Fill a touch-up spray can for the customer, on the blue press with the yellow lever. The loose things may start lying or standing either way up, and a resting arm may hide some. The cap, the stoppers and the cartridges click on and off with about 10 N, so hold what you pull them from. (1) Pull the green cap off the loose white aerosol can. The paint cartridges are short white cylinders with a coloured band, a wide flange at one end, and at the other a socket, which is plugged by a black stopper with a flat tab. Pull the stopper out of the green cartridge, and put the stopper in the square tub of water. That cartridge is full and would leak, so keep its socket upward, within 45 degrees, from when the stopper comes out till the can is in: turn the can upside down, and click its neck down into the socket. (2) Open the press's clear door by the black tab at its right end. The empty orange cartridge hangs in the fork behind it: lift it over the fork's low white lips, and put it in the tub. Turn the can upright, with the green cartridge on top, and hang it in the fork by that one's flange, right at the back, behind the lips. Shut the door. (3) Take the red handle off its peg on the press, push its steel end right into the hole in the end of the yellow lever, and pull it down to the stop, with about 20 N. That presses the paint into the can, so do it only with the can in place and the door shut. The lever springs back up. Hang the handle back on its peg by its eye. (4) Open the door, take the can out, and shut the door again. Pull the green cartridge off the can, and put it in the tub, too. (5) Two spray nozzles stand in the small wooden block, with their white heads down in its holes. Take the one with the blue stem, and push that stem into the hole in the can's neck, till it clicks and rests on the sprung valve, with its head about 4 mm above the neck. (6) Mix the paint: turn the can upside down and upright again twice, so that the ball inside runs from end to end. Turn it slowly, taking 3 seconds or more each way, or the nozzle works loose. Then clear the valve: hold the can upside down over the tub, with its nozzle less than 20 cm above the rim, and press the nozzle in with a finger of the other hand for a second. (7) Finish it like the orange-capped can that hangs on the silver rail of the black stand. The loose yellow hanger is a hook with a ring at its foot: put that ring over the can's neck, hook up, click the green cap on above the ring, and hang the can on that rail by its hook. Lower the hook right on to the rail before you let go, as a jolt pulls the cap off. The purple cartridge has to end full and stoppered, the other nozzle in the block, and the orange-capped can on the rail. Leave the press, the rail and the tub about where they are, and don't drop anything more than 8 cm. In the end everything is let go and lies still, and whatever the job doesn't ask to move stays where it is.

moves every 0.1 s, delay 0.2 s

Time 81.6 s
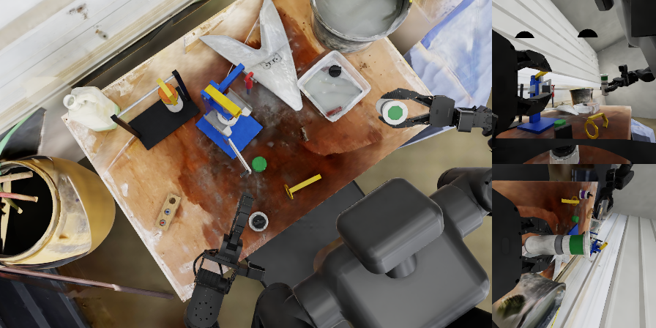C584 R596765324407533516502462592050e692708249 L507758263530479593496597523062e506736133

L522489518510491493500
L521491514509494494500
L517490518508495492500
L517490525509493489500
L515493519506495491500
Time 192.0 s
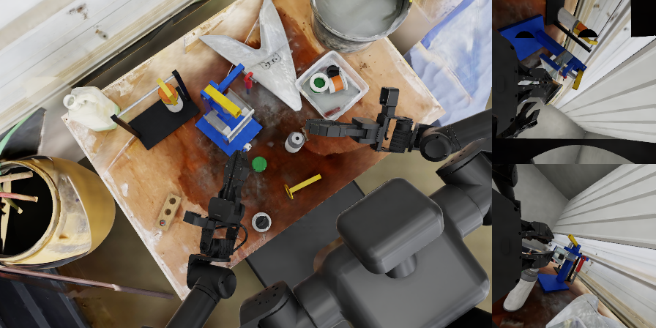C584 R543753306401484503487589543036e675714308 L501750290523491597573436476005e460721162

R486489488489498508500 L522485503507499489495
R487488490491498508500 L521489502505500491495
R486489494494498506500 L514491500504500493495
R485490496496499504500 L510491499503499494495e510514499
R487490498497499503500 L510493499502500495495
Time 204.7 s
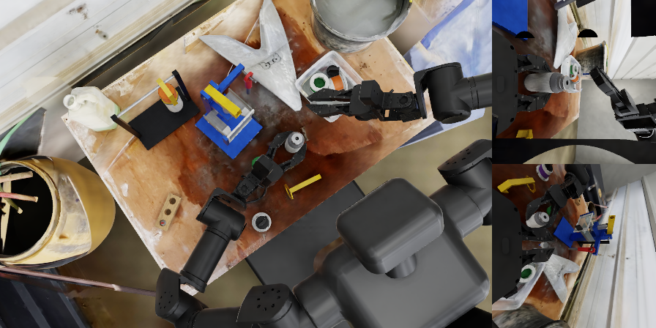C584 R546764325420557516519500598016e675687313 L543794307563533570574500433050e467746189

R489498478
R489498478
R489498477
R489497478
R489497479
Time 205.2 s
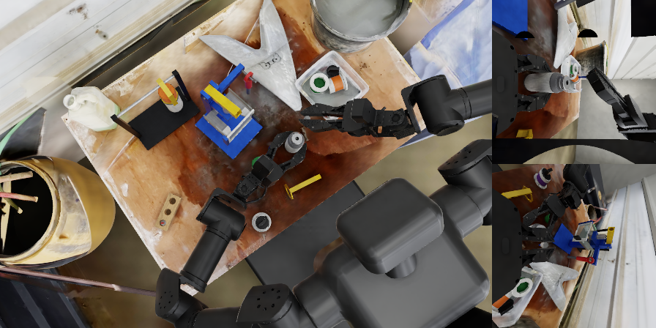C584 R541764314420557516519500598016e674698314 L543794307563533570574500433050e467746189

R490496482
R493497486
R495501489
R496504491
R496505492
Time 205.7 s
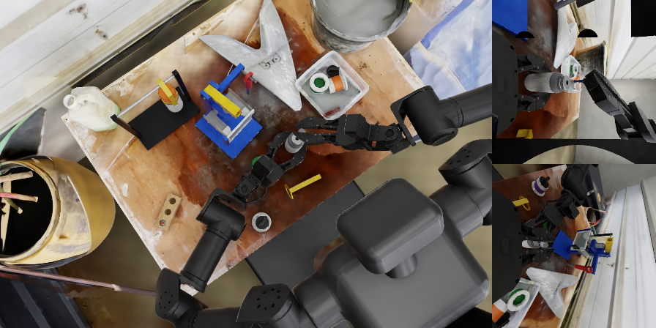C584 R537763306419557516519500598016e671710315 L543794307563533570574500433050e467746189

R498503495
R500502498
hold
R500504500
R500506500
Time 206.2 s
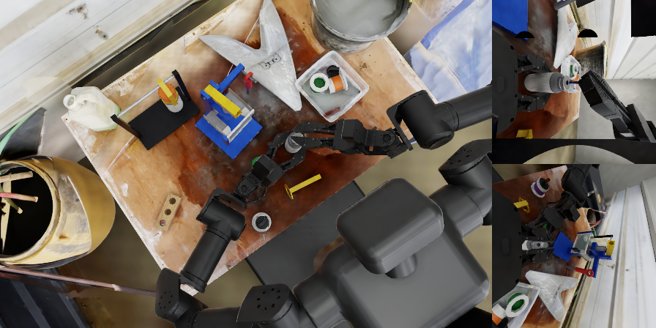C584 R536765304419557516519500598016e670715314 L543794307563533570574500433050e467746189

R501507498
R501507498
R501506499
R500503500
hold
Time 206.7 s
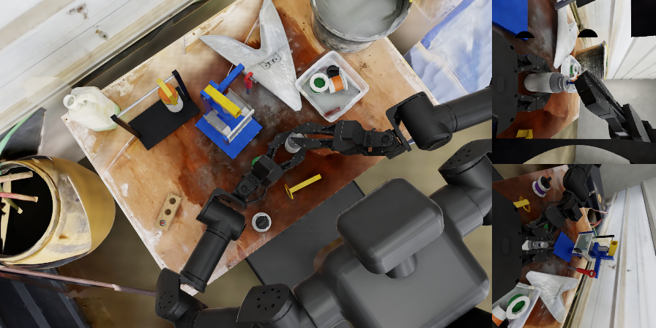C584 R536767303419557516519500598016e670716314 L543794307563533570574500433050e467746189

hold
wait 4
R500504500
R500508500
R501510500
R501510500
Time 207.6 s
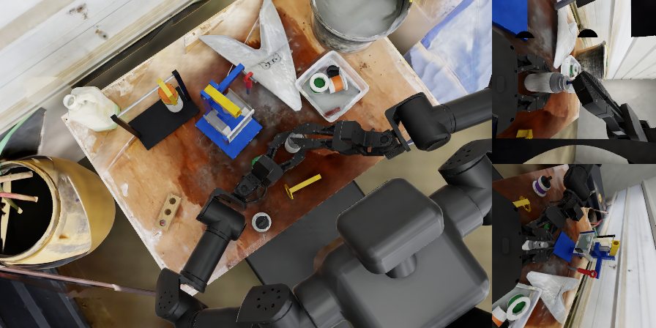C584 R536769303419557516519500598016e670717313 L543794307563533570574500433050e467746189

R501510500
R501509500
R501507500
R501505500
R502501500
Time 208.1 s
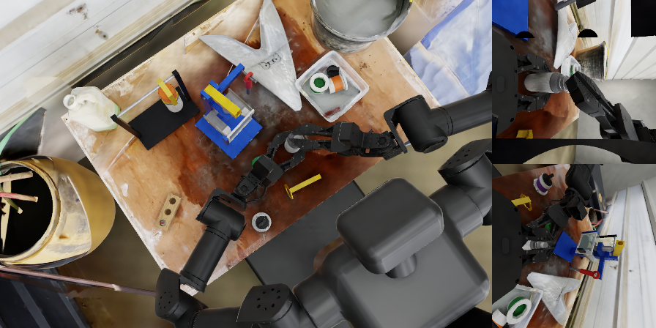C584 R536771303419556516519500598016e670718313 L543794307563533570575500433050e467746189

R502498500
R502498500500500500520
R501499500500500500520
R501500500500500500517
R500500500500500500507
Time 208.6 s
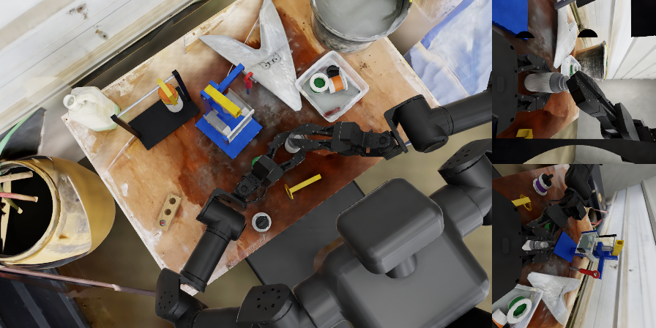C584 R536771304419556516519500598022e670717313 L543794307563533570574500433050e467746189

R503496499
R506494498
R513485498
R520479497
R514486498
